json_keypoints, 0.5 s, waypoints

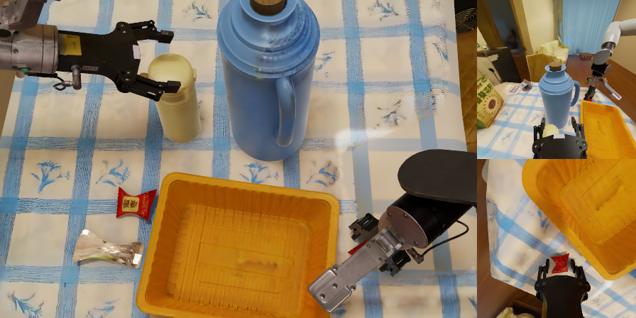R 334 -180 20, 3 7 -100, 77 63 6, 56. L 529 115 253, 16 -89 -44, -98 -17 0, 70. Camera 149 -10 849, 38 4 -93, 1 -100 -4
{"right": {"points": [331.2, -188.6, 139.2, 305.4, -204.3, 17.1, 363.6, -156.4, 22.0]}, "left": {"points": [509.8, 220.8, 305.4, 484.3, 106.7, 252.9, 572.8, 122.4, 252.9]}}

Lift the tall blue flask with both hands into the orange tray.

{"right": {"points": [342.8, -193.2, 225.5, 314.2, -202.5, 103.2, 374.0, -155.7, 109.4]}, "left": {"points": [509.9, 220.8, 305.2, 484.0, 106.7, 252.8, 573.0, 122.3, 252.7]}}
